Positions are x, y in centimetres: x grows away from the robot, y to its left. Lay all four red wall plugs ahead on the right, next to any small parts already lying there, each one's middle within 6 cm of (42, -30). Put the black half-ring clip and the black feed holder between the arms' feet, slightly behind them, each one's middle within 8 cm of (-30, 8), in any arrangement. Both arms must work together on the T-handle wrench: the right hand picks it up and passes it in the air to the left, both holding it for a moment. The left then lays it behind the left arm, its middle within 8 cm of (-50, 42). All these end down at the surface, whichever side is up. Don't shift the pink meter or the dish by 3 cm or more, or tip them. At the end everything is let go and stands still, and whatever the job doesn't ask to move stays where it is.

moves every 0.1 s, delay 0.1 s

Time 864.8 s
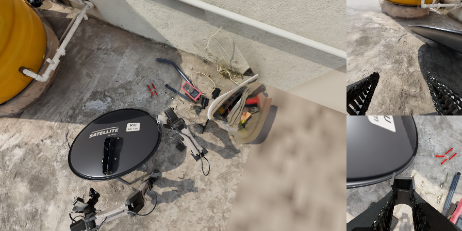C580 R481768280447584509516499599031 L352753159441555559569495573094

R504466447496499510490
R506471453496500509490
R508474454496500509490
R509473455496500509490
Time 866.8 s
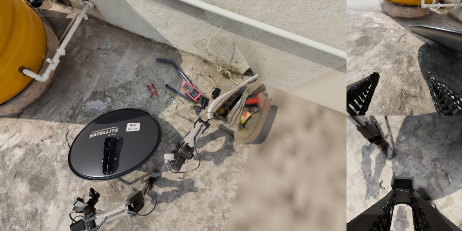C580 R497773211460588475484520597031 L352753159441555559569495573094

R500522475500507498490
R501522474500506498490
R503523474500506498490
R506524473500506498490
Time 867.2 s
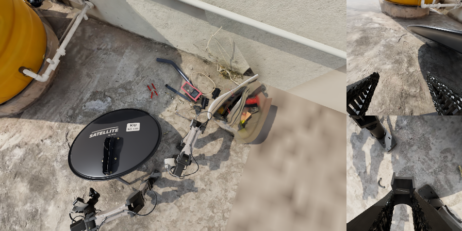C580 R500784204468593481487515598031 L352753159441555559569495573094

R508525473500506497490
R510526474500506497490
R511526474500506497490
R512526474501506497490
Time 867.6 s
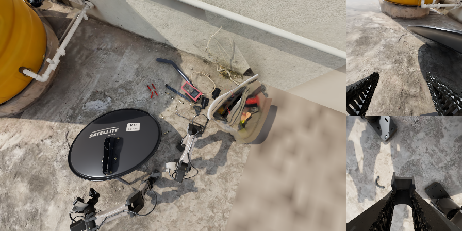C580 R505796197475596488489510599031 L352753159441555559569495573094

R513527475502506498490
R514528476503506499490
R516529478503505499490
R509517484501505501490
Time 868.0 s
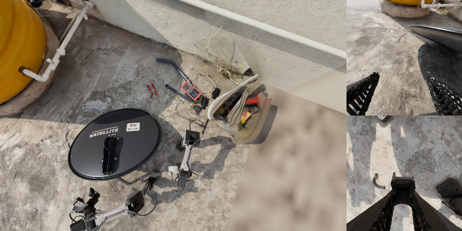C580 R511807190481598495492504600031 L352753159441555559569495573094

R507516487500505501490
R506514488500504502490
R506516490502503502490
R503516493501503503490
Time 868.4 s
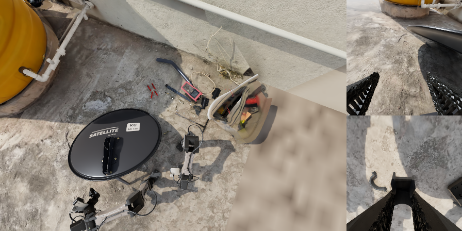C580 R515814186483599498494501600031 L352753159441555559569495573094

R499513495500503503490
R498511498499502504490
R498506497499501504490
R497504498499501504490
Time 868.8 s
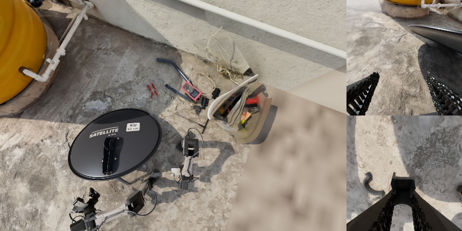C580 R516819185484599499495500600031 L352753159441555559569495573094

R496504497500501504490
R496506499500501504490
R497504500501501503490
R497504500500501503490
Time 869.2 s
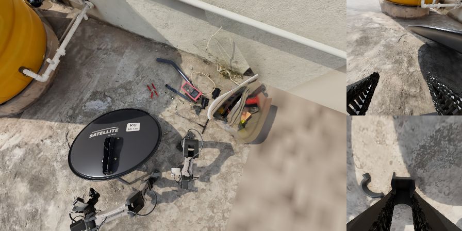C580 R516822185484599498495501600031 L352753159441555559569495573094

R497504499500501504490
R496503500501501504490
R496501500501501504490
R496498499500501504490
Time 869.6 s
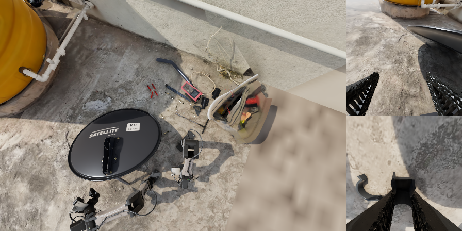C580 R516824185484599498495501600031 L352753159441555559569495573094

R496497500500501504490
R496497500501501504490
R496497501501501504490
R496497501501501504490
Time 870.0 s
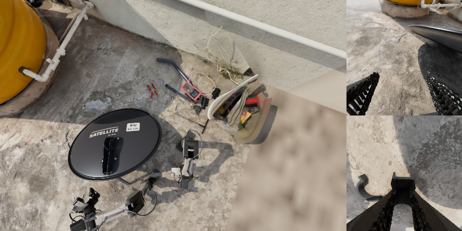C580 R516824185484599498495501600031 L352753159441555559569495573094

R496497501501501504490
R496497501501501504490
R496497501501501504490
R496497501501501504490
R496497501501501504490
R496497501501501503490
R496497501501500503490
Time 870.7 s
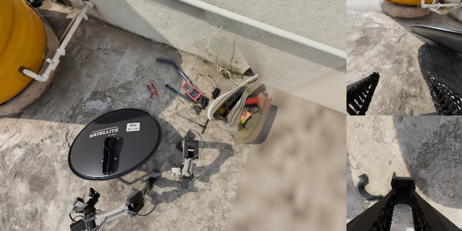C580 R516824185483599498496502600031 L352753159441555559569495573094

R496497501501500503490
R496497501501500503515
R496497501501500503515
R496497501501500503514
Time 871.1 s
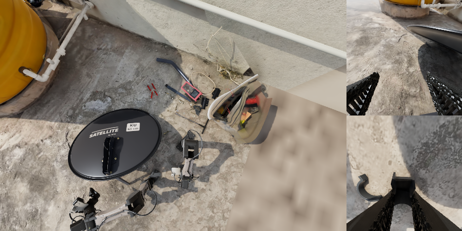C580 R516824185483599498496502600038 L352753159441555559569495573094

R496497501
R496497501
R497498501
R499487501
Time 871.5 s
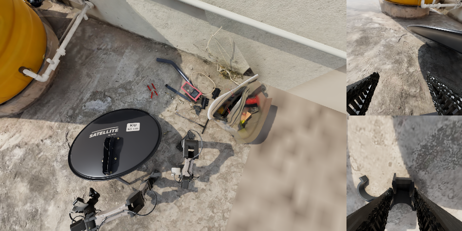C580 R516824185481598498496501600045 L352753159441555559569495573094

R499476501
R494459504498500501500
R488447508495500502500
R480438518492499505480
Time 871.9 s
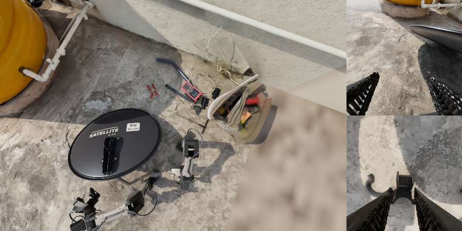C580 R515817184481598497497502600045 L352753159441555559569495573094

R474435525492499507480
R472437531493498509490
R473438532494497511500
R474440534495496513500
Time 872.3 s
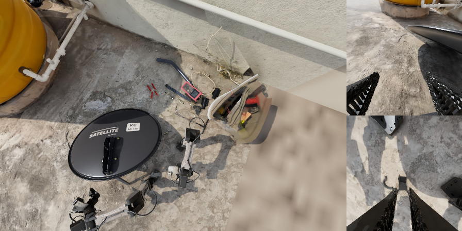C580 R507797189474595485499515599026 L352753159441555559569495573094

R474440535496496514500
R473441538497498515500
R472443540497499515500
R473446544499500515500
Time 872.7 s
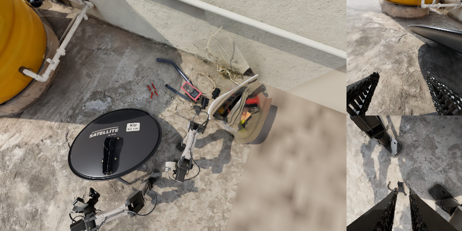C580 R499779198461589477497523597026 L352753159441555559569495573094

R473448547500500516500
R476452550502501516500
R477456553504501516500
R483465550506501514500
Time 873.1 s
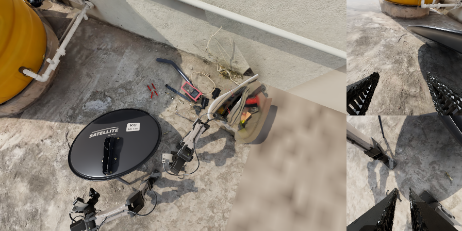C580 R489763213447583480502525597026 L352753159441555559569495573094

R488472545506500512500
R493477538506498510500
R496481536506498508500
R497484534506498507500
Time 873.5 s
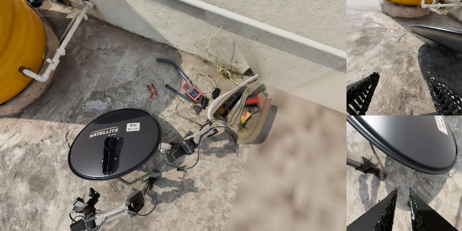C580 R484756231437578493512519598026 L352753159441555559569495573094

R498487533506497506500
R500491531507497504500
R501494529507495503500
R502500526507494501500
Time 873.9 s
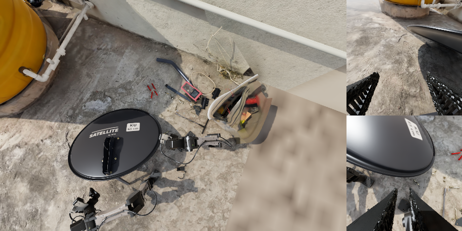C580 R484756248438578508525510596026 L352753159441555559569495573094

R503505527506495499500
R503510525506493497500
R504517524505494495500
R504520525504494493500
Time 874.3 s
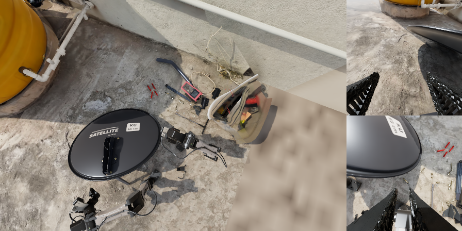C580 R488758260444581519534502594026 L352753159441555559569495573094

R504522525503494492500
R506522526503495492500
R508523526503496491500
R510523527503496491500
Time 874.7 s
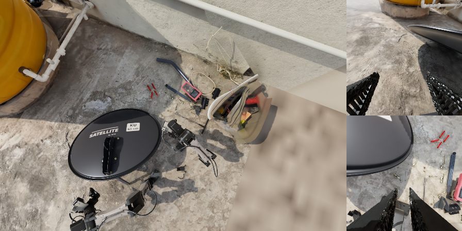C580 R493766270457588522538495592026 L352753159441555559569495573094

R512523528503497491500
R515524530503498490500
R516523531504498489500
R518523531503498489500
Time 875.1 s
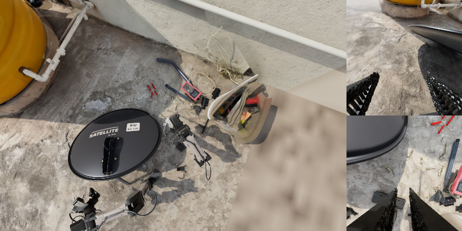C580 R500775277471594520540493591026 L352753159441555559569495573094

R521523531503499488500
R524525530501499488500
R525525528500499488500
R527526526499499488500
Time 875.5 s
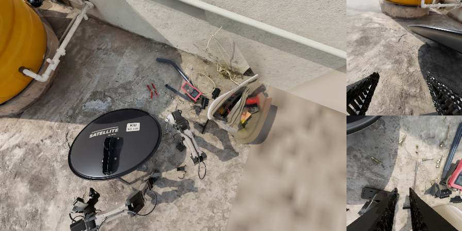C580 R508784284487598517542490590026 L352753159441555559569495573094

R528527524497498489500
R530527521495498490500
R530527520494498490500
R531529517493498492500
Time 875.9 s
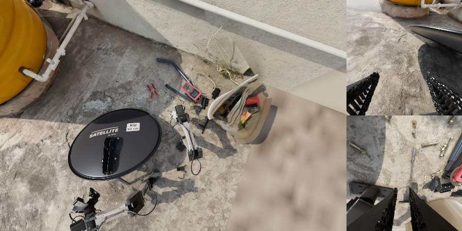C580 R518793289502600507544493590026 L352753159441555559569495573094

R532530514492498493500
R533530511491498494500
R521521509495497497500
R517520507496497498500
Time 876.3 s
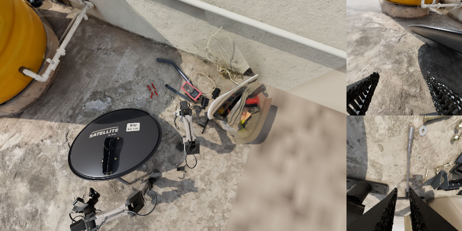C580 R529802292511599495546499589026 L352753159441555559569495573094

R514520506497497499500
R514522504496498500500
R509522503
R504520504
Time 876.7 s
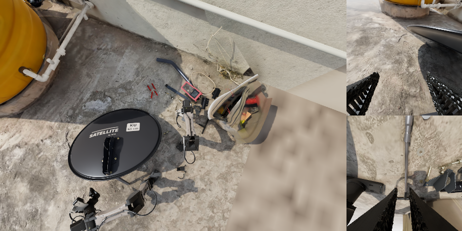C580 R533807293513599489546503589026 L352753159441555559569495573094

R501518504502498502500
R500513504
R500512504
R500512503
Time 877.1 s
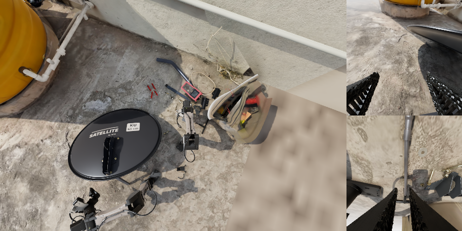C580 R534811293514599490545503589026 L352753159441555559569495573094

R500513502
R500511501
R500510502
R500511502
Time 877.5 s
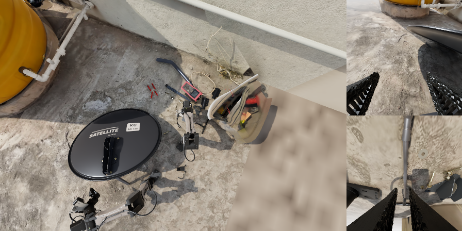C580 R534814293514599490545503589026 L352753159441555559569495573094

R500510501
R500508501
R500505501
R500504501
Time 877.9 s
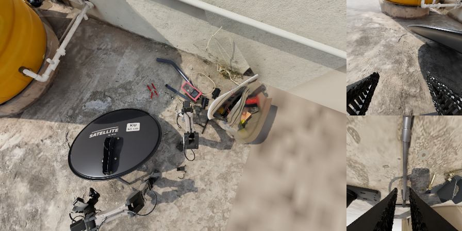C580 R534815294514599490545502589026 L352753159441555559569495573094

R500504500
R500504500
R500504500
R500504500
R499504500
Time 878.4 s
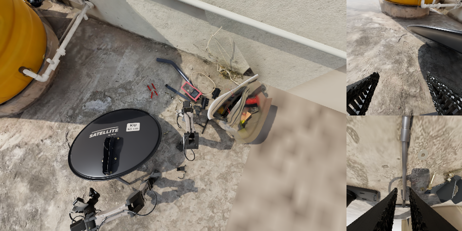C580 R534816294514599491545502589026 L352753159441555559569495573094

R498503500
R498502500
R498501500
R498501499
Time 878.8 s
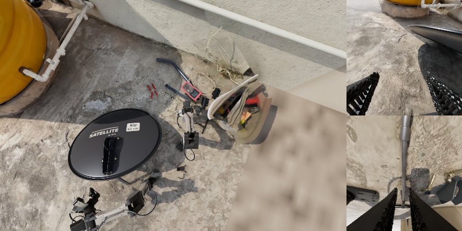C580 R535816294514599491544502590026 L352753159441555559569495573094

R498501499
R498501499
R498501500
R498501500
R498501500
R498501499
R498501499
R498507501
R499513502
R499514502
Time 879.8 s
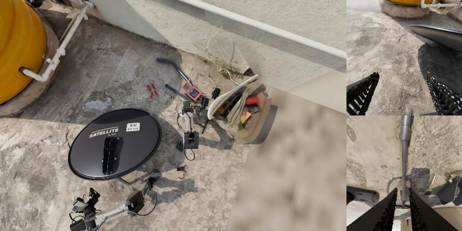C580 R535817294514599491544503590026 L352753159441555559569495573094

R499513503
R498510504
R498510504
R498510503
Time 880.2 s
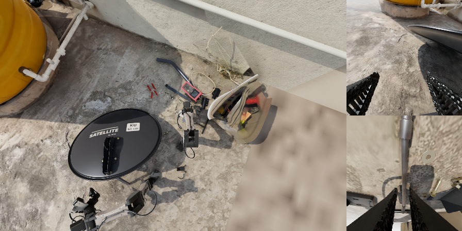C580 R535821294514599490544503590026 L352753159441555559569495573094

R498508503
R498507502
R498507502
R497506502
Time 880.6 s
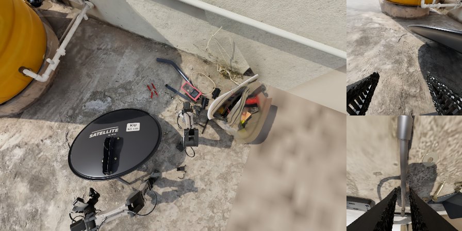C580 R535824294514599490544503590026 L352753159441555559569495573094

R497504502
R497502502
R497501501
R497501500
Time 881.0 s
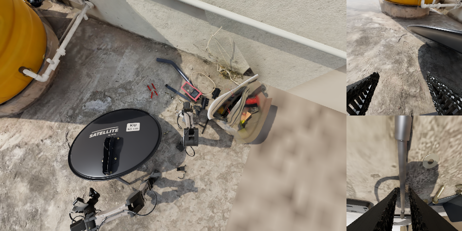C580 R535825294514599491544502590026 L352753159441555559569495573094

R497501500
R497501500
R497500500
R497500500
R497500500
R497500499
R497500500
R497500500
R497501500499500501474
R497500500499500501474
R497500500500500501488
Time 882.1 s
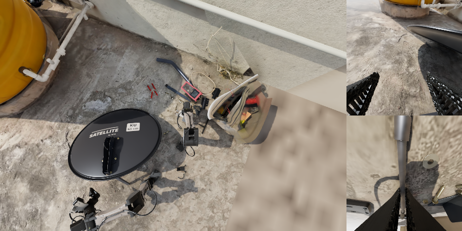C580 R535825294514599491544502590012 L352753159441555559569495573094

R498500500500500501488
R498500500500500501488
R497500500
R497500500
R497500500
R498500500
R498500500
R498500500
R497500500
R497500500
R498500500
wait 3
R498500500
R493493499 L503499493501494498462
R489485498 L506498486502489496462
R481473497 L509497481502484494481
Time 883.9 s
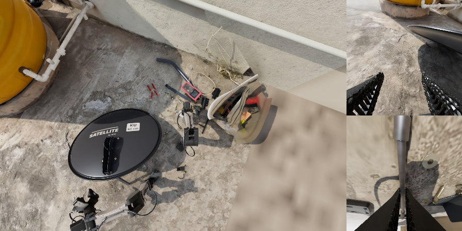C580 R535825294514599491544502590012 L352753159441555559568494573066

R476460496 L511495477502482494500
R482461498 L509495481501485496500
R485459489501504499490 L508497484501486496500
R486461478499505498490 L507500484501486496500
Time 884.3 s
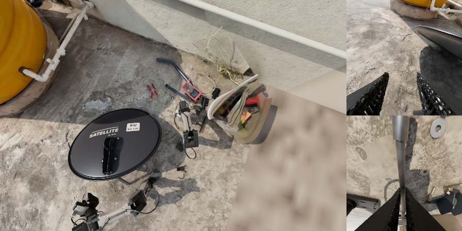C580 R527818295510599493541502591012 L355751154436557552557488582057

R483457471499504498490 L508500482500485496500
R489464478500504498490 L506498485499488497500
R492465475500505498490 L505496485499488498500
R493465470500506498490 L506497484500487498500
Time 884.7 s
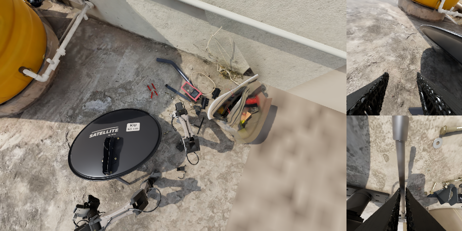C580 R521810290509599494542502591012 L357752151434559546547484587057

R489460465501505499490 L508497481500485497500
R488455471503499501490 L510496478500483497500
R488453477503494503490 L511496476500481496500
R488459493503487504490 L513498475501479495500
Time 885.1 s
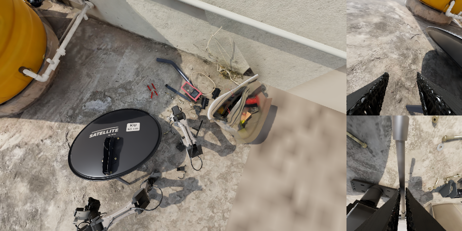C580 R515800283506600497540501592012 L359751147431561539535481592057

R488465505504482504490 L514499475502478494500
R489473516504477504490 L515500475502477494500
R488478523505474503490 L515501475502477493500
R487481528506472503490 L516502475502477493500
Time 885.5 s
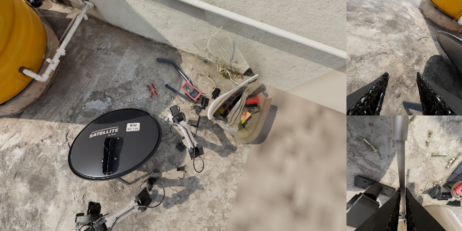C580 R510791286500600501524499597012 L362750140427563527516477596057

R486481533508471503490 L517503475503477493500
R484479536510470504490 L519503475503476493500
R482478538512470504490 L520504476503476493500
R479476535512470504490 L521504477503476492500
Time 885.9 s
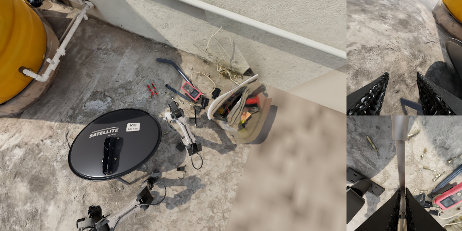C580 R506789294496600502497498600012 L366749134427566515495474596057

R477474532512471504490 L521505477502476492500
R474471525512470504490 L521505477502476492500
R471469520512470504490 L522504477502476493500
R477475513510478503490 L518502482500482495500
